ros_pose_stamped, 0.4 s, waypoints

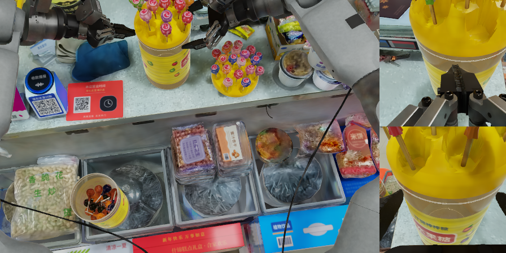R 652 -5 193, 8 90 -43, 100 -9 0, 100. L 657 113 198, 16 -82 -55, -98 -19 0, 0. Camera 105 51 925, 37 -5 -93, -14 -99 0
right_pose: {position: {x: 0.6516, y: -0.0054, z: 0.1928}, orientation: {x: -0.625, y: -0.569, z: -0.394, w: 0.360}}
right_gripper: {position: 0.1004}
left_pose: {position: {x: 0.6568, y: 0.1126, z: 0.1985}, orientation: {x: 0.678, y: -0.560, z: 0.367, w: 0.303}}
left_gripper: {position: 0.0000}

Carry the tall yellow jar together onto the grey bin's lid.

right_pose: {position: {x: 0.6440, y: 0.0022, z: 0.2179}, orientation: {x: -0.623, y: -0.571, z: -0.396, w: 0.360}}
left_pose: {position: {x: 0.6476, y: 0.1044, z: 0.2225}, orientation: {x: 0.674, y: -0.564, z: 0.366, w: 0.306}}
